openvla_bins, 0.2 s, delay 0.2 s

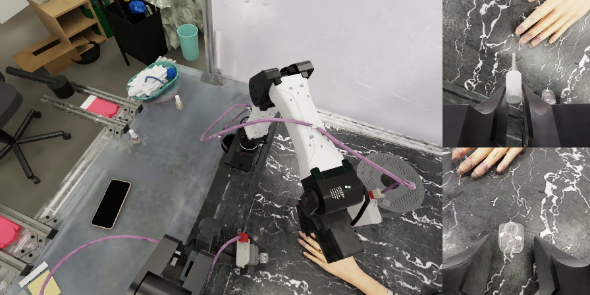R 118 316 686, 98 14 12, -6 85 -52, 46. L 224 185 610, 42 37 83, 7 89 -44, 15. Camera 778, -1 -50 -87

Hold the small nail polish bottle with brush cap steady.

125 131 127 124 127 130 132 165 109 131 127 158 113 0
